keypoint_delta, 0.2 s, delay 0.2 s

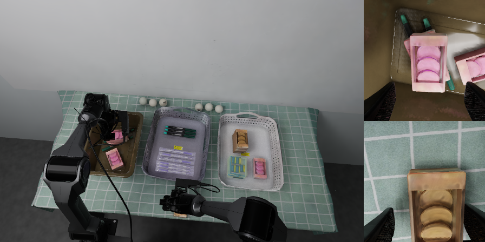R 6 958 152, 0 100 10, 100 1 -9, 70. L -276 855 433, 0 100 8, 10 8 -99, 71. Camera 980, 1 87 49, 100 -2 0

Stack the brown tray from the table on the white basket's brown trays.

R504502503500502499508499496 L500500500500500496499499505
